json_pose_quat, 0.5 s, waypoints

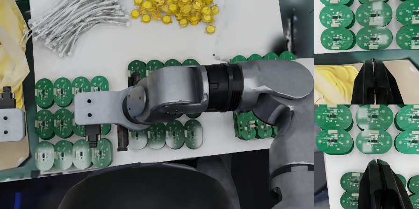R 182 66 55, 0 42 -91, 100 -1 0, 0. L 181 227 55, 10 -43 -90, -99 2 -13, 0. Camera 100 -2 726, 15 -1 -99, -6 -100 0
{"right": {"position": [0.182, 0.066, 0.055], "rotation": [0.154, -0.694, -0.687, -0.152], "gripper": 0.000}, "left": {"position": [0.181, 0.227, 0.055], "rotation": [0.113, 0.671, -0.706, 0.197], "gripper": 0.000}}

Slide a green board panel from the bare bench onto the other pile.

{"right": {"position": [0.182, 0.067, 0.030], "rotation": [0.153, -0.695, -0.686, -0.151]}, "left": {"position": [0.182, 0.226, 0.032], "rotation": [0.112, 0.671, -0.706, 0.198]}}
